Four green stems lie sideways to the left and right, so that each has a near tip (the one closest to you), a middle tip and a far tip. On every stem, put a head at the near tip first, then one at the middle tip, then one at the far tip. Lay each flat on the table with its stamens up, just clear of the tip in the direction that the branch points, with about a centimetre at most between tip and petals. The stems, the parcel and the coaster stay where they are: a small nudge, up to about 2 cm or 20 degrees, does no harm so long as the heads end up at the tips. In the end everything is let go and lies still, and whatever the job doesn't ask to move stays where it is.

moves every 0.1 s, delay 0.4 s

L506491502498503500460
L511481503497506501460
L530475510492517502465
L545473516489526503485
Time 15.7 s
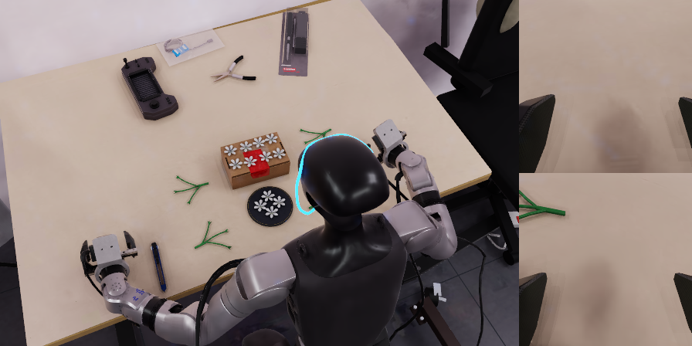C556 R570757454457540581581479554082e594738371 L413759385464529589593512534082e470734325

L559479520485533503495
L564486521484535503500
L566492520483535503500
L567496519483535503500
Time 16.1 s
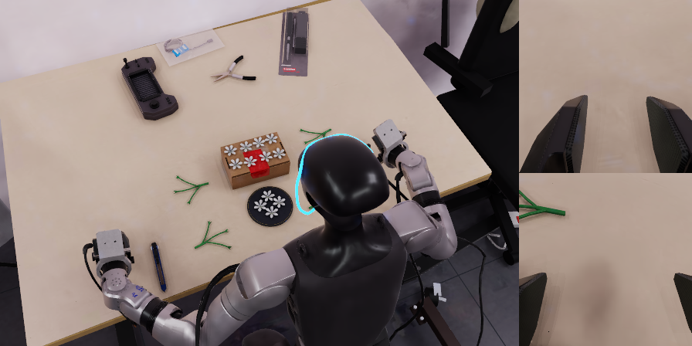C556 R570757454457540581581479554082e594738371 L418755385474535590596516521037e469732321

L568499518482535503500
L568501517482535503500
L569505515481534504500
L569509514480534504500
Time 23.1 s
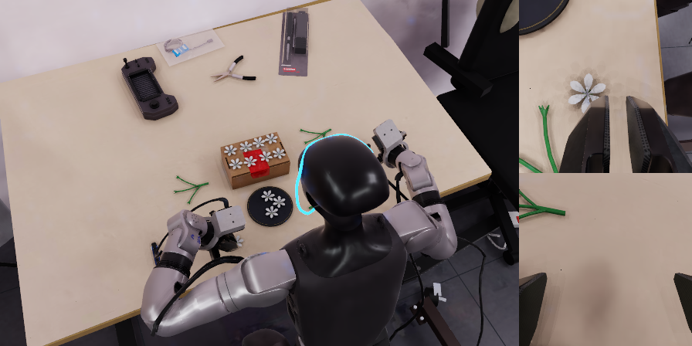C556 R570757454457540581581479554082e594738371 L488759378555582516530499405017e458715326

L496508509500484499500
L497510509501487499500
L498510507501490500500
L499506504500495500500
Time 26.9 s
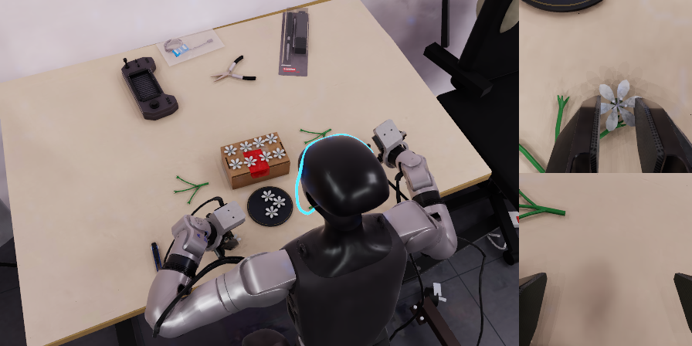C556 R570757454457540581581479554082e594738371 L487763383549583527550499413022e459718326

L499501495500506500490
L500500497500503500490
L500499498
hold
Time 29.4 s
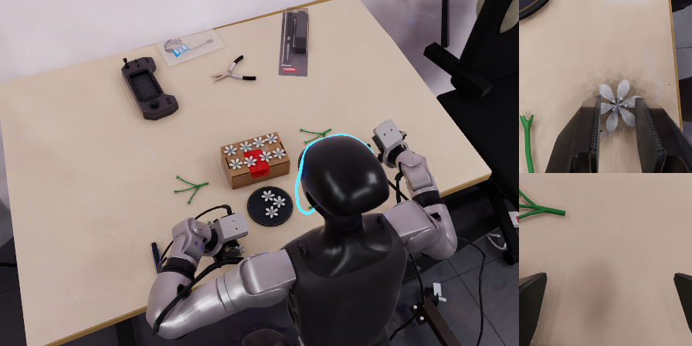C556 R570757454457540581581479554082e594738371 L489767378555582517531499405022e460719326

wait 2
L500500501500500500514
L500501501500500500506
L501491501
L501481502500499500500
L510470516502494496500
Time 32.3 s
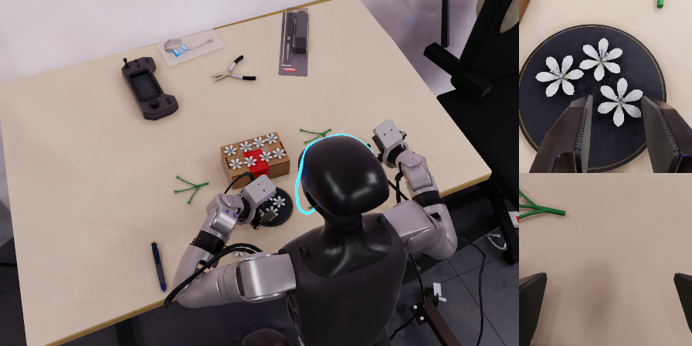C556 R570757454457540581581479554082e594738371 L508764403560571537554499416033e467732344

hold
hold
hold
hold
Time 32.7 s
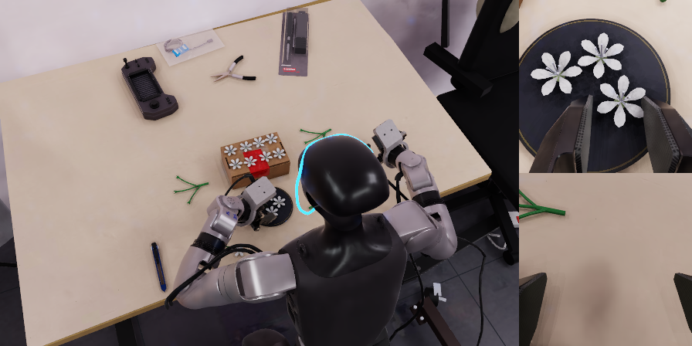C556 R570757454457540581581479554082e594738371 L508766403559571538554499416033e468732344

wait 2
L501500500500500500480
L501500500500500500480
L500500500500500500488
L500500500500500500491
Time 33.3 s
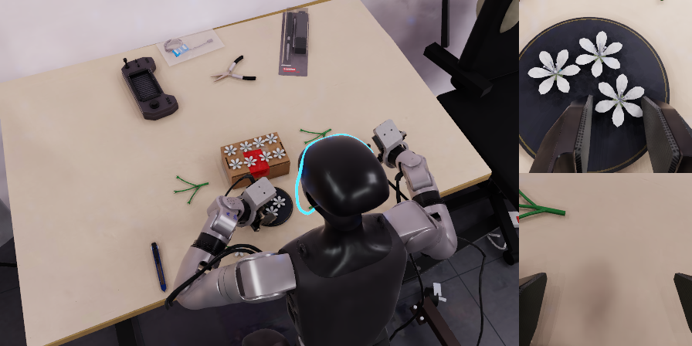C556 R570757454457540581581479554082e594738371 L508766403560571537554499416033e468733344

L497487498500500500491
L494475497500499500491
L474468488500497500490
L456468480500495499490
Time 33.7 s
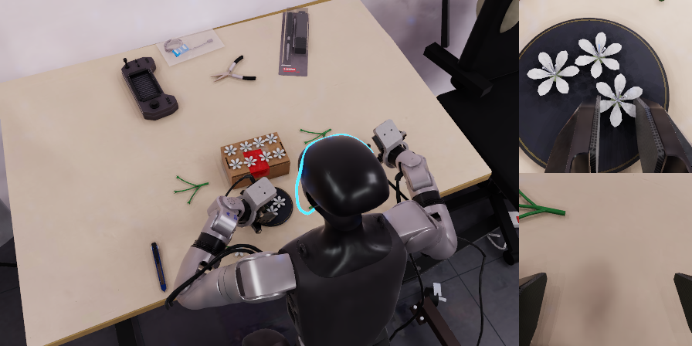C556 R570757454457540581581479554082e594738371 L508766403560571537554499416022e468732344

L448483477501494499490
L453493481503495498490
L466501490504497498490
L475503496503498499490
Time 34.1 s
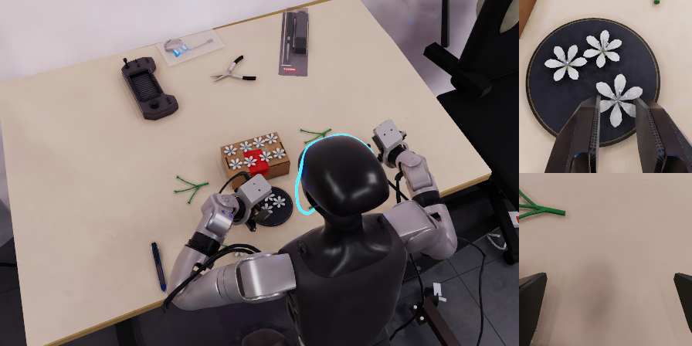C556 R570757454457540581581479554082e594738371 L502760400557573538556499417022e465729341

L488501500
L492500500
L495499501
L496499500
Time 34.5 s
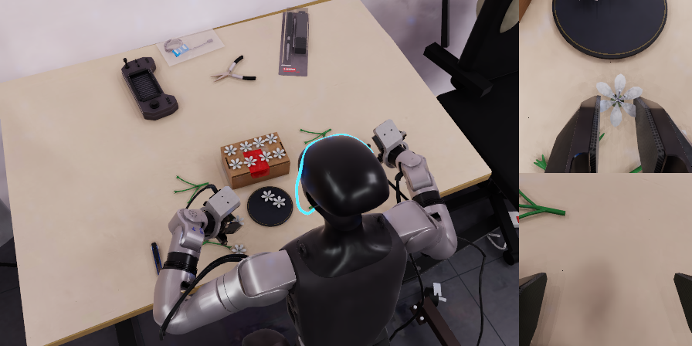C556 R570757454457540581581479554082e594738371 L488759393557571541561498420022e462724329

L496499500
L497499500
L498499500
hold
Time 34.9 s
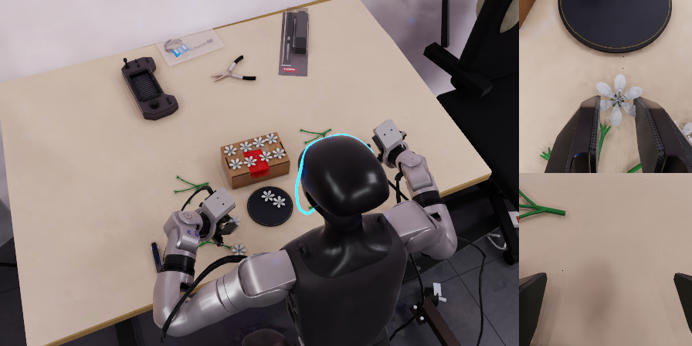C556 R570757454457540581581479554082e594738371 L486760393557571542561498420022e462724328

hold
hold
hold
L503507503
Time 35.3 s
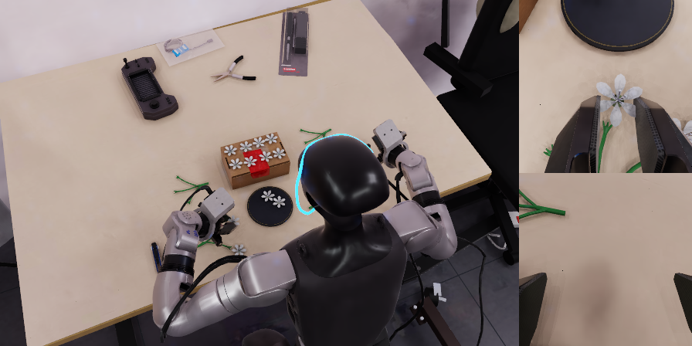C556 R570757454457540581581479554082e594738371 L486759393557571542561499421022e462724328

L506514505
L507519505
L505518503
L503514502
L503510502
L503505501
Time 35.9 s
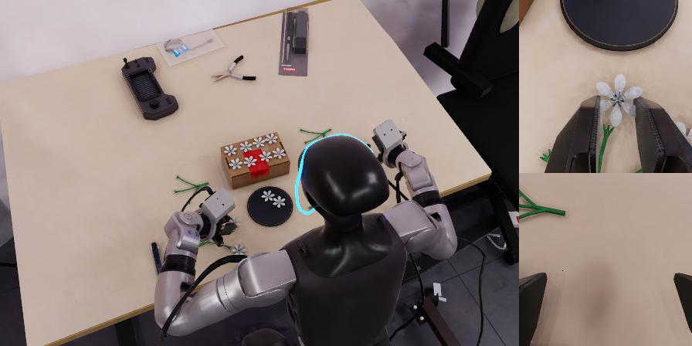C556 R570757454457540581581479554082e594738371 L486762393557571542561498421022e462725329

L503502501
L502500501
L502500501
L502501501
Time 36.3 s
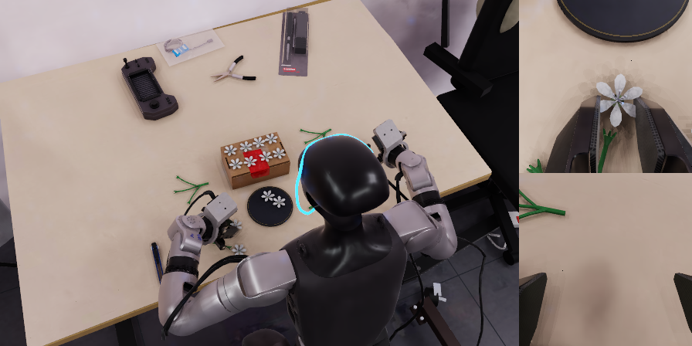C556 R570757454457540581581479554082e594738371 L487767394556571542561498421022e463728330

L502500501
L502500501
hold
hold
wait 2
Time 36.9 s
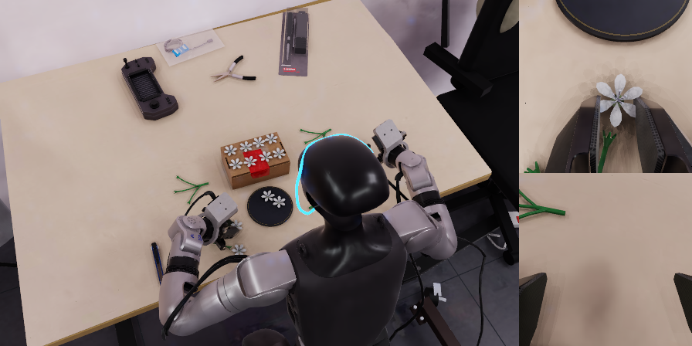C556 R570757454457540581581479554082e594738371 L487767394557571542561498421022e464728330

L501500500501500500514
L500500500501500500505
L500487501
L499475502500499500500
L498455516499494500500
L498443529500489499500
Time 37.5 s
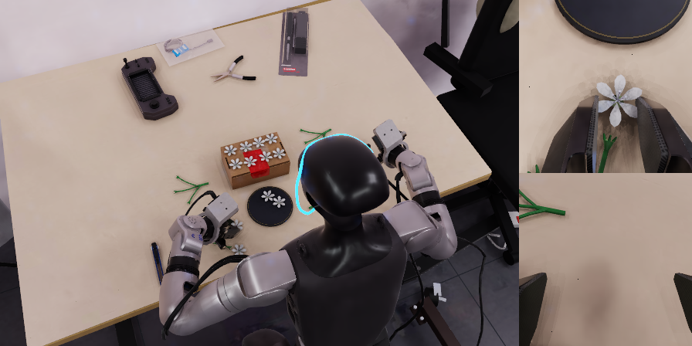C556 R570757454457540581581479554082e594738371 L487767394557571542561499421027e463728330

L496451548499482499500
L493467560497476498500
L493491559495477498500
L491508551494480499500
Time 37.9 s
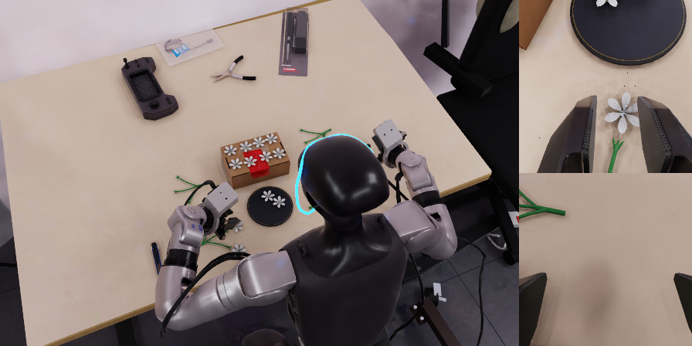C556 R570757454457540581581479554082e594738371 L487756398554571545563501422027e462725334

L490516535495487501500
L492514525497492501500
L494508512499496502500
L497502506
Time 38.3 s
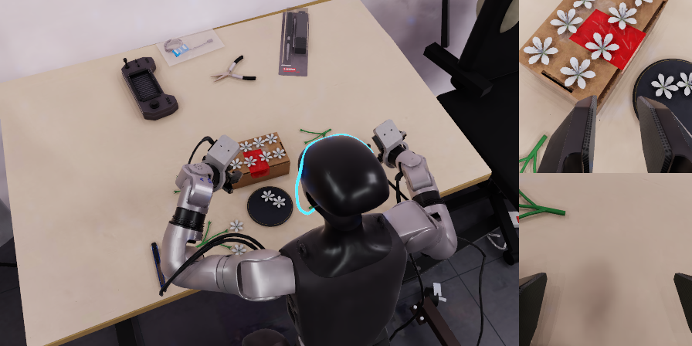C556 R570757454457540581581479554082e594738371 L488743419545569557579500438027e463722353

L498498503
L499498502
L499498502
L499497502
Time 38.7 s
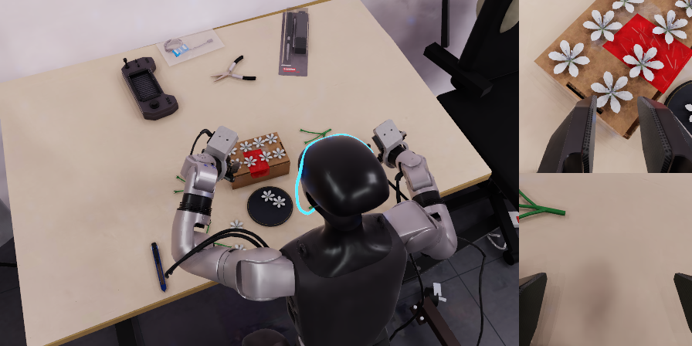C556 R570757454457540581581479554082e594738371 L486748427539571558584498446027e467722359

L500498502
hold
hold
hold
hold
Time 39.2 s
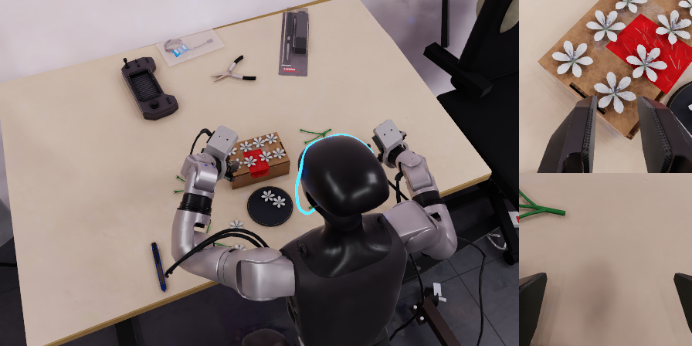C556 R570757454457540581581479554082e594738371 L485748427539571559584499446027e467722360

L502505503500500500507
L504511506500500500507
L504513506
L502513504
L500511501
L500511499
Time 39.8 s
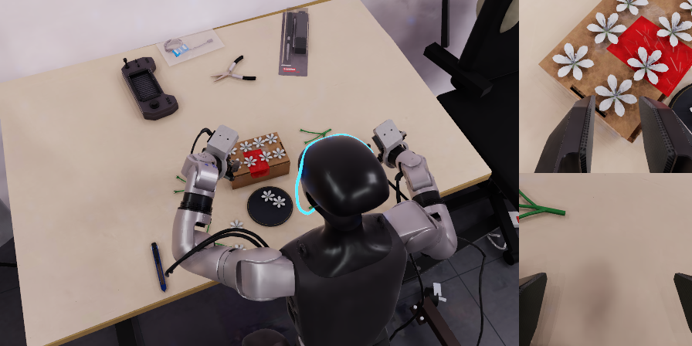C556 R570757454457540581581479554082e594738371 L486748428538571559584499446031e467722360

L500507499
L500505499
L500503499
L500502498
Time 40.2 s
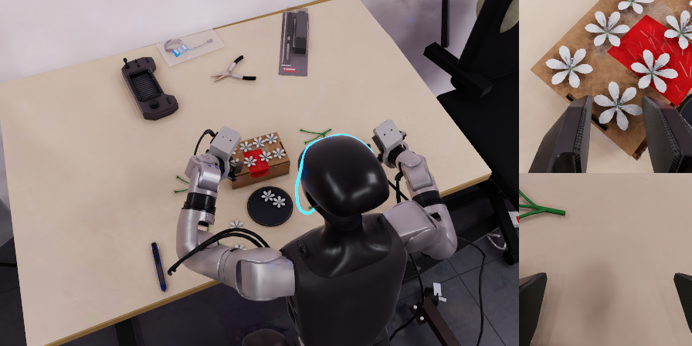C556 R570757454457540581581479554082e594738371 L487752430538571559584499446033e469724361

L500503498
L501502498
L501502499
hold
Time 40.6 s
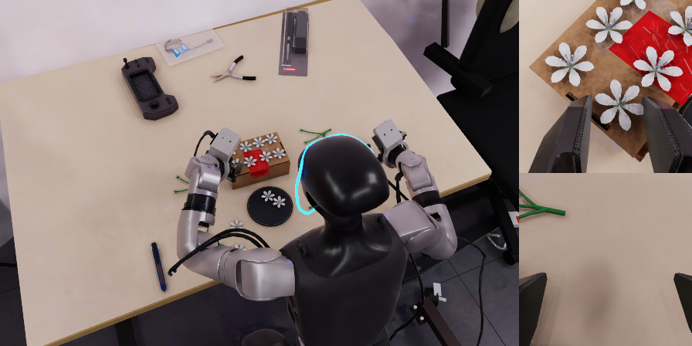C556 R570757454457540581581479554082e594738371 L487753430538571559584500446033e469724361

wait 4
L500500500500500499479
L500500500500500499479
L500500500500500499488
L500500500500500500492
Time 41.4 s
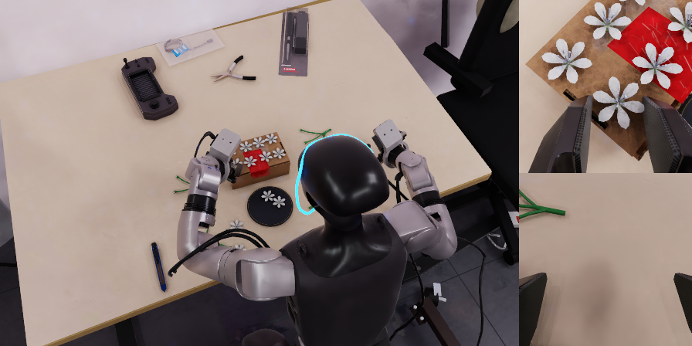C556 R570757454457540581581479554082e594738371 L487753429538571559584499446033e469725360

L497491495500499500492
L495483490500498500492
L486484473500495499490
L479490458500492499490
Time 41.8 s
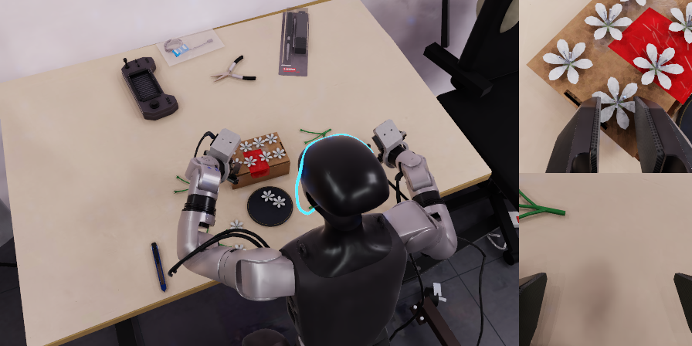C556 R570757454457540581581479554082e594738371 L487753430538571559584499446022e469725360

L472502448501491500490
L473507449503491500490
L477510460504493500490
L481508472505495501490
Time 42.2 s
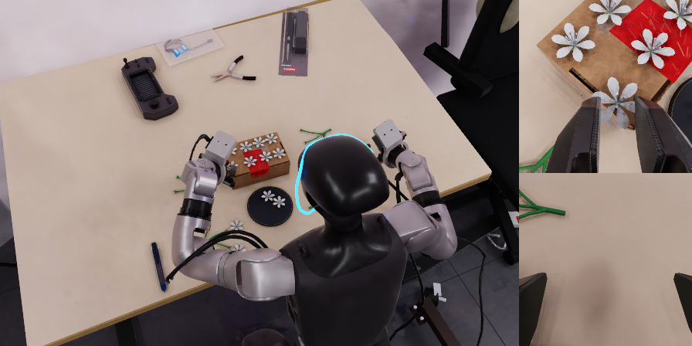C556 R570757454457540581581479554082e594738371 L483751423535572559587498450022e467725355

L487507485505497502490
L491507492504498502490
L494503498503499502490
L496501500
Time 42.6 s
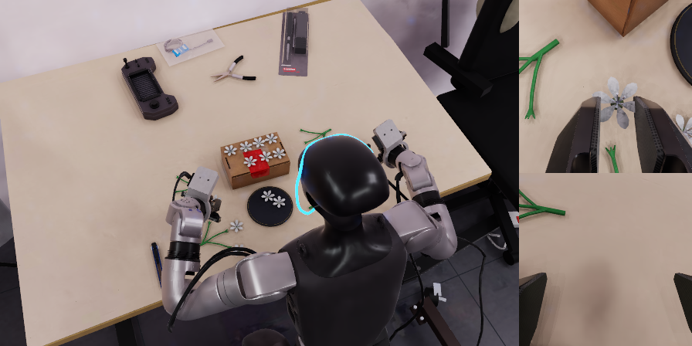C556 R570757454457540581581479554082e594738371 L474757405530573561592496460022e464729336

L497500500
L497500499
L498500499
L498500499
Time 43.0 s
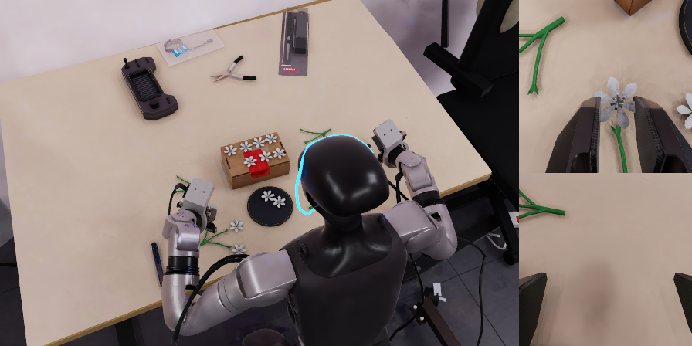C556 R570757454457540581581479554082e594738371 L472759402528571564592498461022e465730330

L498500499
hold
hold
hold
hold
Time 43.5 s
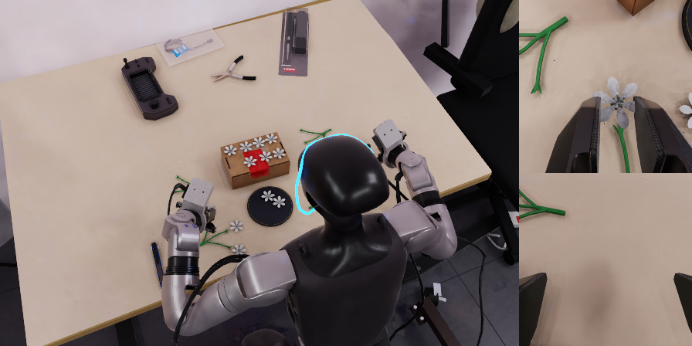C556 R570757454457540581581479554082e594738371 L471759402528571565592499462022e465730330

hold
L501507503
L502514507
L502520507
L503519505
L502514503
L502510502
L502507500
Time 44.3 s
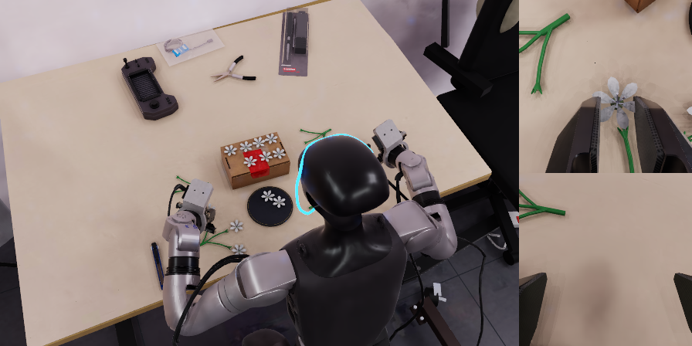C556 R570757454457540581581479554082e594738371 L471762403527571565593499462022e466731331

L503504500
L503503500
L502502500
L502502500
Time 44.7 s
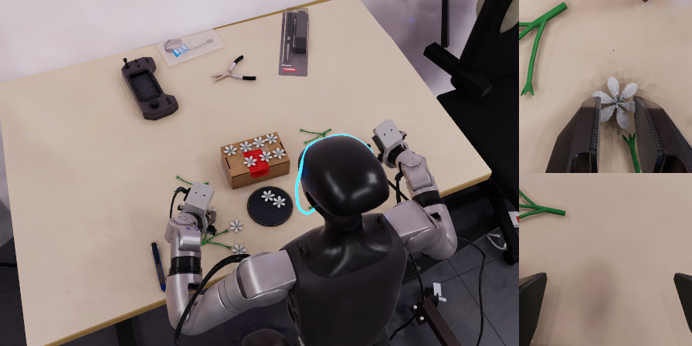C556 R570757454457540581581479554082e594738371 L471766404527571565593500462022e467732331

L503502500
L502501500
hold
hold
hold
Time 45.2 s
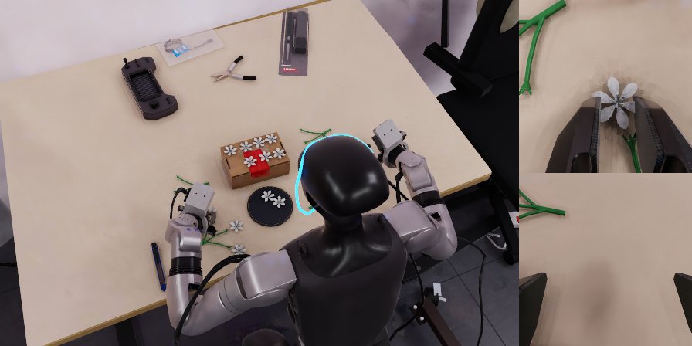C556 R570757454457540581581479554082e594738371 L471767404527571565593500462022e467733331

L500500500500500499514
L500500500500500499506
L501490501
L502479502
L507462508500501500500
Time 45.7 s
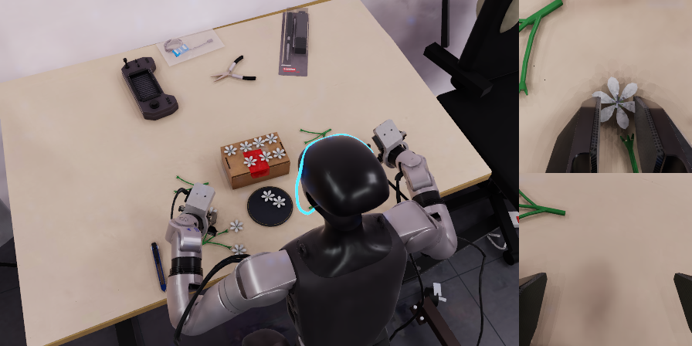C556 R570757454457540581581479554082e594738371 L472767403527571565593499462022e467733331

L511451513500502500500
L523453523499503499500
L531461530498503499500
L539479537497504499500
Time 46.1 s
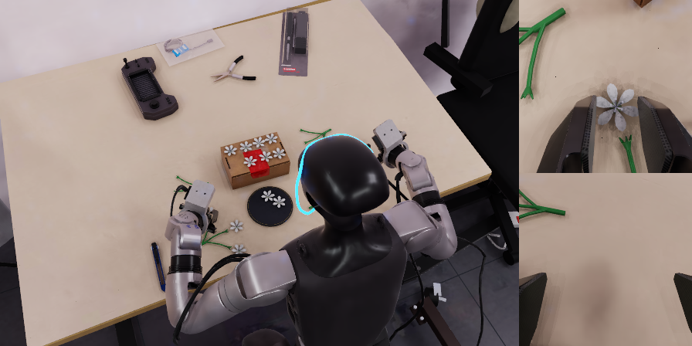C556 R570757454457540581581479554082e594738371 L472763404527571565593500462028e466731333

L539494538495504500500
L532507533495503500500
L523511528497501501500
L513512520
